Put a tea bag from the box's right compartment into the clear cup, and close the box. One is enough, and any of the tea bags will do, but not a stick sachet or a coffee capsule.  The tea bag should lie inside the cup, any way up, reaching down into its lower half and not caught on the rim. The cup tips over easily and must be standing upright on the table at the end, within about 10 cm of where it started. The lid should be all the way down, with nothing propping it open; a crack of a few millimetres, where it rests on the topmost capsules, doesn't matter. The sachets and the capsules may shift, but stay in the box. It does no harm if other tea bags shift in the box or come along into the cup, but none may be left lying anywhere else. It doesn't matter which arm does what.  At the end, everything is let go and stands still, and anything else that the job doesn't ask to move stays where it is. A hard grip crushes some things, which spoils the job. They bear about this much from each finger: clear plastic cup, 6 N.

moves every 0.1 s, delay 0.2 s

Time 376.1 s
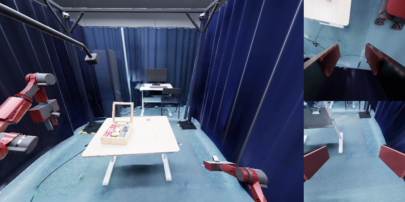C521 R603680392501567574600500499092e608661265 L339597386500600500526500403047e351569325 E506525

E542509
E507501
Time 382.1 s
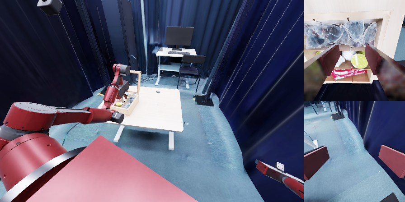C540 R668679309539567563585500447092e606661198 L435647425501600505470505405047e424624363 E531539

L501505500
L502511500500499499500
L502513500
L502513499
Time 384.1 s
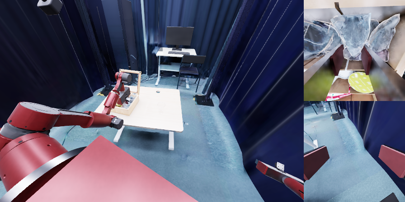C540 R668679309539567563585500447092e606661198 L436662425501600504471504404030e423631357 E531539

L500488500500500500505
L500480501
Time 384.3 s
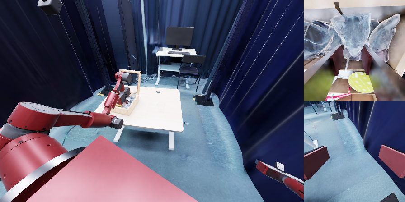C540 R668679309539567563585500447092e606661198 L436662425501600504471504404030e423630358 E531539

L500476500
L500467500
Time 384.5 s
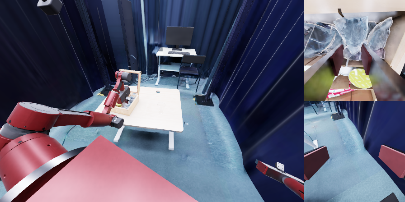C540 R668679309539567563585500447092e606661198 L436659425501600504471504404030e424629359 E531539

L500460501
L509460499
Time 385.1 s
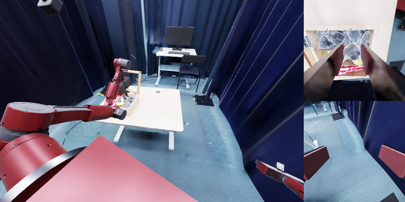C540 R668679309539567563585500447092e606661198 L439638424502600503471504404030e428618366 E531539

hold
hold
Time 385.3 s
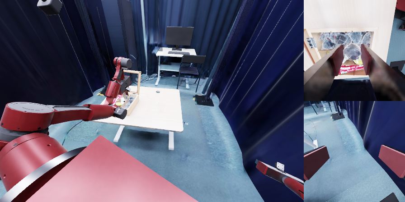C540 R668679309539567563585500447092e606661198 L440636424502600505471505404030e429617366 E531539

L510500501e505498500
L538501505500500499500e519492500
L572500507499501498500e535483500
L597497504499502497500e547474499
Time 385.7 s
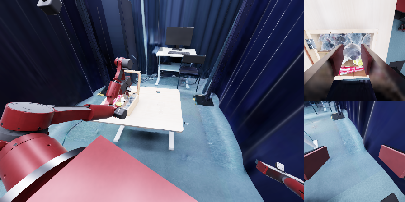C540 R668679309539567563585500447092e606661198 L444637425502600504472504404030e431616366 E531539

L609493498501502497500e552469496
L610490490e553465493
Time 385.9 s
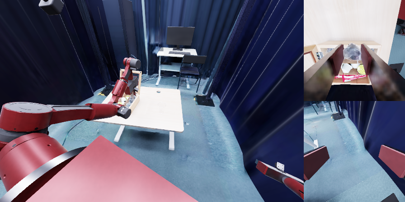C540 R668679309539567563585500447092e606661198 L456638426503600503472504404030e437614366 E531539

L598488484502501499500e548465491
L576488483503500499500e537472490
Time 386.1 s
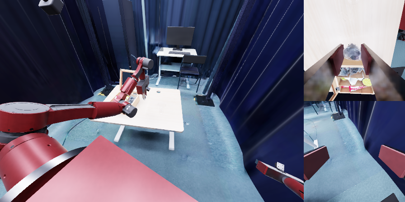C540 R668679309539567563585500447092e606661198 L485637426505600503471505404030e451606365 E531539

L544491489e522482493
L517496495e509492497
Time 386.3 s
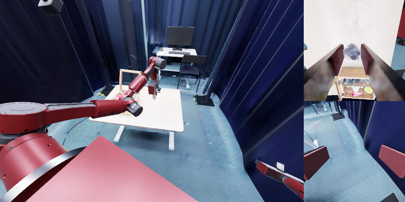C540 R668679309539567563585500447092e606661198 L505634423506600505471506404030e460599364 E531539

L503499499
hold
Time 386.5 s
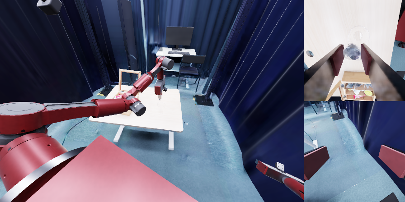C540 R668679309539567563585500447092e606661198 L513633420506600506470507405030e464596362 E531539

hold
hold
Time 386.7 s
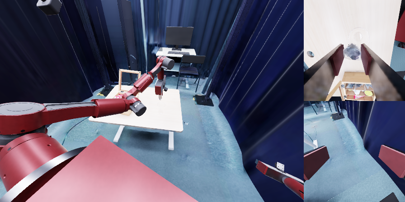C540 R668679309539567563585500447092e606661198 L513633420506600506471507405030e465595362 E531539

L501504496
L502508492499500502500
L502510491498500502500
L503510491498500502500
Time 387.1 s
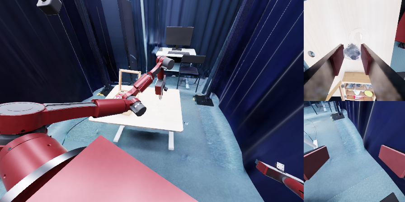C540 R668679309539567563585500447092e606661198 L514632420507600507471508405030e465596362 E531539

L502508493
L501509497
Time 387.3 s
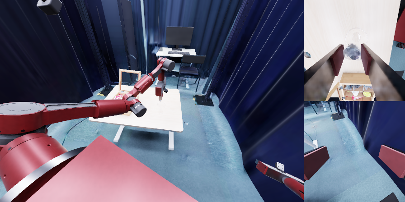C540 R668679309539567563585500447092e606661198 L514635418504600505471506404030e465597361 E531539

L500513499
L500514500
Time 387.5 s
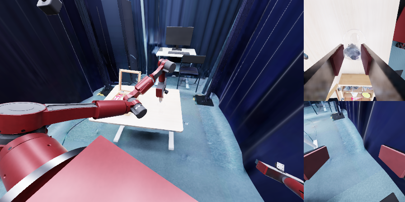C540 R668679309539567563585500447092e606661198 L514637417503600504471505404030e466598360 E531539

L500512500
L500512500
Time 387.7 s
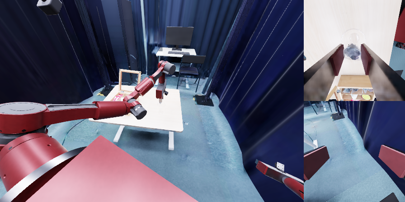C540 R668679309539567563585500447092e606661198 L514639416503600504471504404030e466599360 E531539

L501513501
L501514501
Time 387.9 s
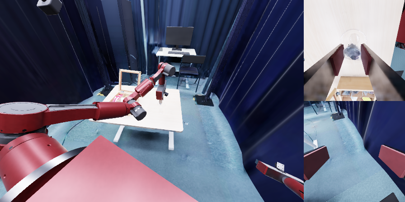C540 R668679309539567563585500447092e606661198 L514643416504600504471505404030e465601359 E531539

L500512500
L500507500499500500514
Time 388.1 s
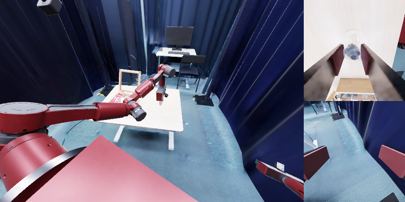C540 R668679309539567563585500447092e606661198 L515645417504600504471505404030e465602359 E531539

L500502500499500500507
hold
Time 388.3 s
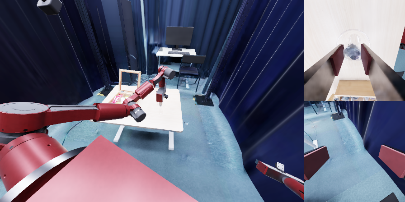C540 R668679309539567563585500447092e606661198 L515648416503600504471504404030e465603359 E531539

hold
hold
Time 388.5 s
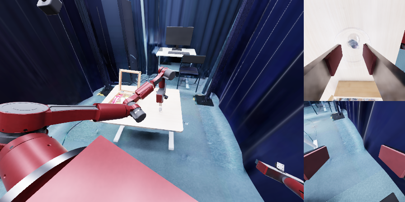C540 R668679309539567563585500447092e606661198 L514649416503600503471503404038e465604359 E531539

hold
hold
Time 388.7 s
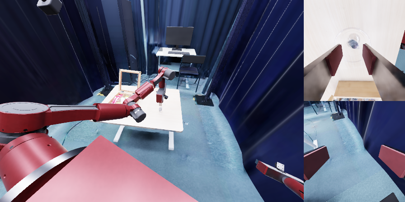C540 R668679309539567563585500447092e606661198 L514649416503600503471503404037e465603359 E531539

L499491500
L499483499
L500476500
L500472499
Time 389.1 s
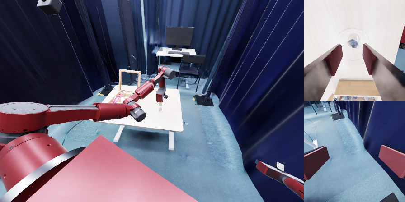C540 R668679309539567563585500447092e606661198 L514648416503600503471503404037e465603359 E531539

L495467504500500500525
L491465509500500500525
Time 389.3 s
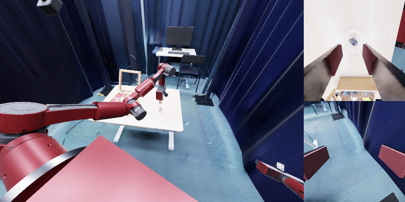C540 R668679309539567563585500447092e606661198 L514643416502600503471504404037e465601360 E531539

L496478506501500500505
L499495502
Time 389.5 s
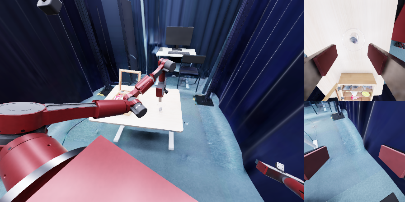C540 R668679309539567563585500447092e606661198 L513634417503600503471504404060e466596361 E531539

hold
hold
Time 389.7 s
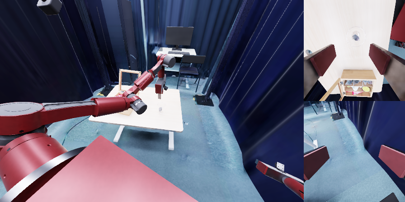C540 R668679309539567563585500447092e606661198 L512630419503600504471505404062e466593362 E531539

hold
L494496515503500498500e495498504
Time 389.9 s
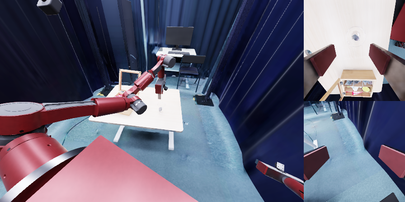C540 R668679309539567563585500447092e606661198 L512630418503600504471505404062e466593362 E531539

L479485553510500493500e481493514
L456468594520499489500e466487524
L431450617528498490500e455484528
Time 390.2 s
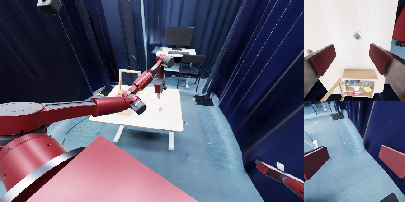C540 R668679309539567563585500447092e606661198 L512630420504600505470506405062e465593363 E531539

L415440614530498493500e452482526
L416440592526497497500e458483520
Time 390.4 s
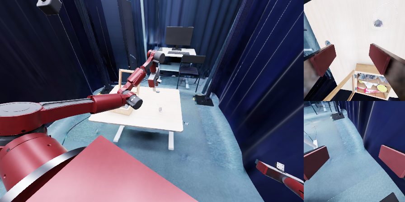C540 R668679309539567563585500447092e606661198 L499622447514596525472528408062e455590369 E531539

L440458557517497499500e473487512
L475483521507499500500e489496504
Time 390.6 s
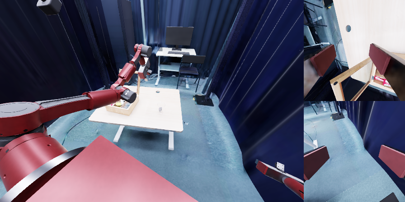C540 R668679309539567563585500447092e606661198 L480609470517588545475548416062e446586374 E531539

L495497503
hold
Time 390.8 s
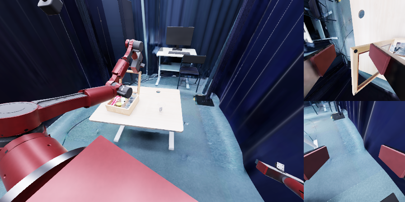C540 R668679309539567563585500447092e606661198 L469600480516582555477557421062e440584376 E531539

hold
hold
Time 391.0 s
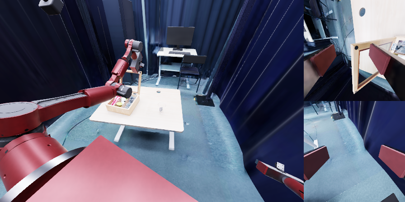C540 R668679309539567563585500447092e606661198 L468600480516582555476558422062e440584376 E531539

hold
L497504502499500500500
L494509503498500500500
L494511504497500501500
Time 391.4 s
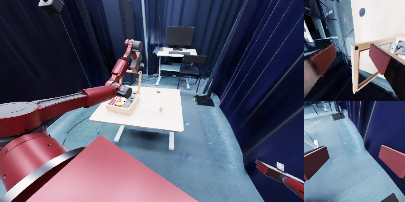C540 R668679309539567563585500447092e606661198 L469601480516582555476557422062e440584376 E531539

L494511505
L494511504498500500500
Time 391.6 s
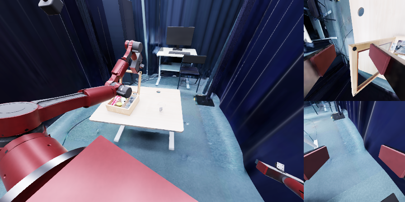C540 R668679309539567563585500447092e606661198 L468602480516583554476556421062e440584377 E531539

L494511504497500500500e488496504
L493510504e487495505
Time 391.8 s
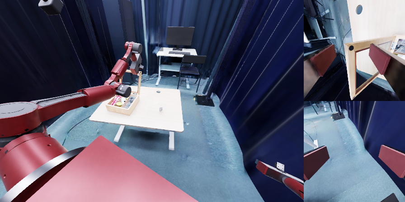C540 R668679309539567563585500447092e606661198 L466606481515584552475554419062e438583377 E531539

L493511504498500501500
L493512505497500501500
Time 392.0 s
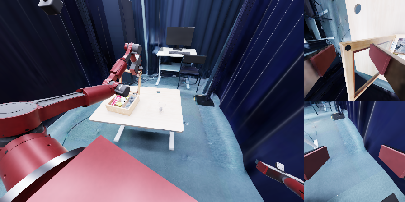C540 R668679309539567563585500447092e606661198 L465609482516585550475552418062e436582378 E531539

L494509504
L495502497499500500495
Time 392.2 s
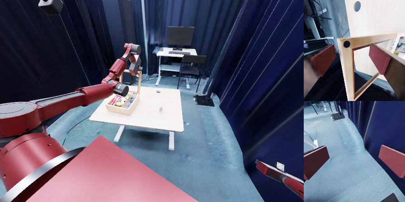C540 R668679309539567563585500447092e606661198 L464611483515586548475551417062e435581379 E531539

L496496490500500500495
L496494488e491517500
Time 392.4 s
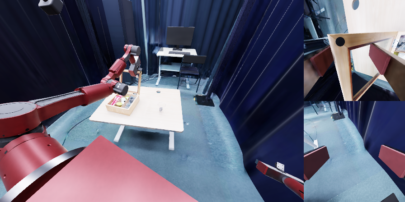C540 R668679309539567563585500447092e606661198 L462612484515587548475550417061e434581379 E531539

L495497488e489515500
L496497491
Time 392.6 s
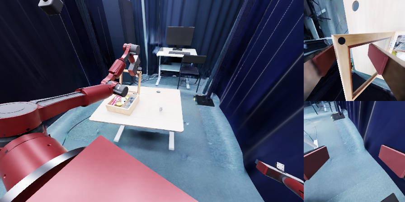C540 R668679309539567563585500447092e606661198 L462610481515586548475551418058e433583379 E531539

L496496491501500500495
L496495488501500500495
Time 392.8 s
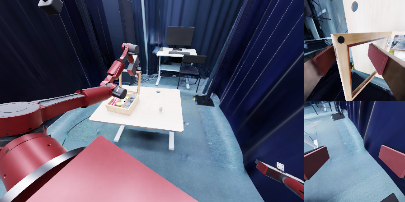C540 R668679309539567563585500447092e606661198 L461609479515586549475551418058e431586378 E531539

L496496488500500500491
L496495488500500500492
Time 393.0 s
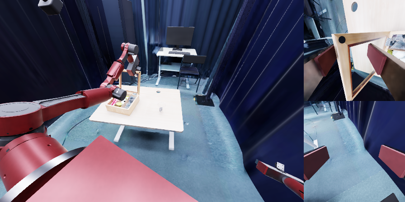C540 R668679309539567563585500447092e606661198 L460608477515586549475552418055e431588378 E531539

L496496490
L496498490501500500493
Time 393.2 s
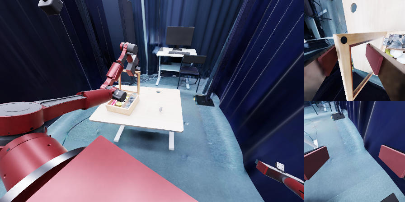C540 R668679309539567563585500447092e606661198 L460607475515585550475552418049e430590378 E531539

L496497488501500500495e492511498
L496497487e491510499
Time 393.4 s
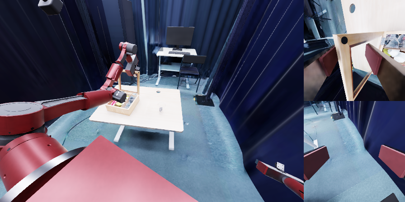C540 R668679309539567563585500447092e606661198 L459606473515586549474552418047e430592377 E531539

L495497488501500500500
L496498490
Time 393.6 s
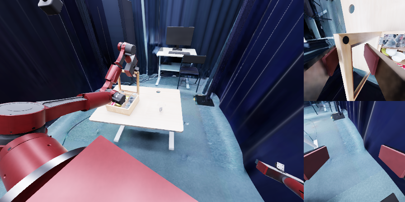C540 R668679309539567563585500447092e606661198 L458606469516585550475552419042e428595377 E531539

L496499490500500500495
L496499488500499500495
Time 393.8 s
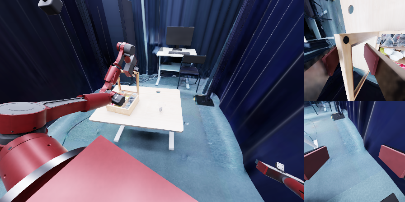C540 R668679309539567563585500447092e606661198 L457605467516585551474553419042e427596376 E531539

L496498487
L496498487501500499500
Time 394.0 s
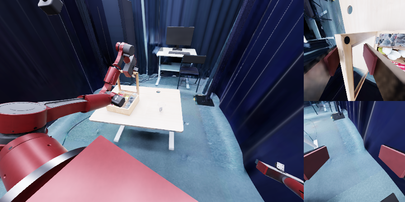C540 R668679309539567563585500447092e606661198 L456604464516585551474553419039e427598376 E531539

L496499490
L496500490
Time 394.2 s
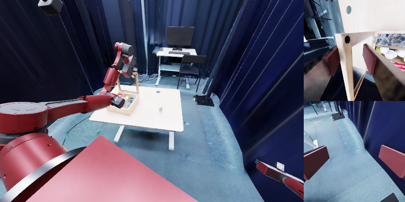C540 R668679309539567563585500447092e606661198 L455604462516584551475554419038e427600375 E531539

L496501488502500500500
L496501488
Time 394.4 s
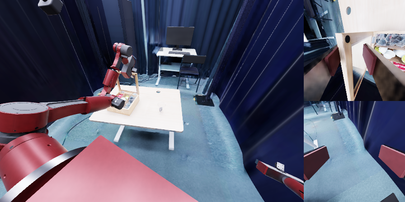C540 R668679309539567563585500447092e606661198 L455604460516584552475554420038e426602375 E531539

L496501487502500499500
L496500490
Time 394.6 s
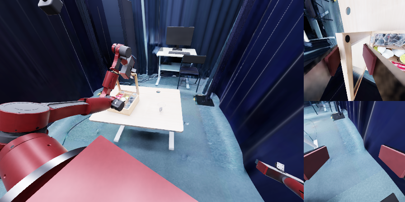C540 R668679309539567563585500447092e606661198 L454604457516583553475555421038e426604374 E531539

L496502490501500500500
L496502488502500499500
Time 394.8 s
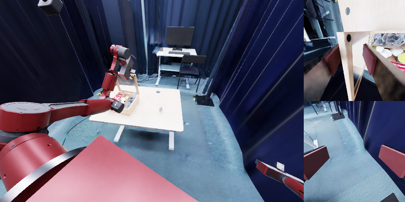C540 R668679309539567563585500447092e606661198 L453604455517582554475557421038e425607373 E531539

L496502487502499499500
L495502487502499499500
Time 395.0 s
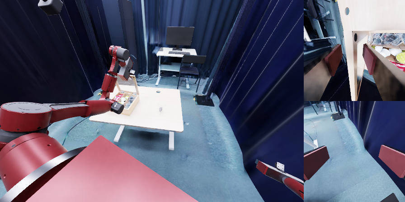C540 R668679309539567563585500447092e606661198 L452604452517582555475558422038e424610371 E531539

L496502490
L497503490502500500500
